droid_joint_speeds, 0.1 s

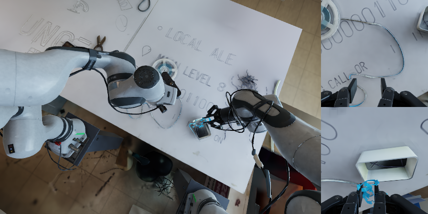R joints -17 20 25 -133 33 127 36, 401 -240 84, -37 51 -78, -81 -58 0, 23. L joints -50 -1 0 -136 3 141 -22, 340 28 204, 9 -5 -99, -51 -86 0, 46. Camera 169 -73 943, 21 11 -97, 46 -89 0

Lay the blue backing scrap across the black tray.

[-0.06, 0.17, -0.08, -0.04, 0.04, 0.14, -0.17, 1.00, 0.00, 0.02, -0.01, 0.01, 0.00, 0.01, -0.01, 0.50]
